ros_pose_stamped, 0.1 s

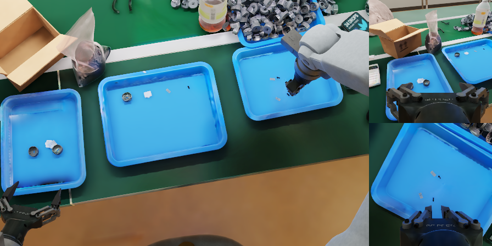R 501 -348 42, 2 -4 -100, 56 -83 4, 20. L 300 332 164, 78 -23 -58, -28 -96 0, 102. Camera 90 12 1250, 28 -3 -96, -12 -99 0
right_pose: {position: {x: 0.5006, y: -0.3483, z: 0.0419}, orientation: {x: 0.956, y: 0.292, z: 0.006, w: 0.021}}
right_gripper: {position: 0.0203}
left_pose: {position: {x: 0.3001, y: 0.3321, z: 0.1643}, orientation: {x: 0.880, y: -0.128, z: 0.453, w: 0.065}}
left_gripper: {position: 0.1018}

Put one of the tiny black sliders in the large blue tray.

right_pose: {position: {x: 0.5016, y: -0.3475, z: 0.0400}, orientation: {x: 0.956, y: 0.292, z: 0.005, w: 0.021}}
right_gripper: {position: 0.0187}
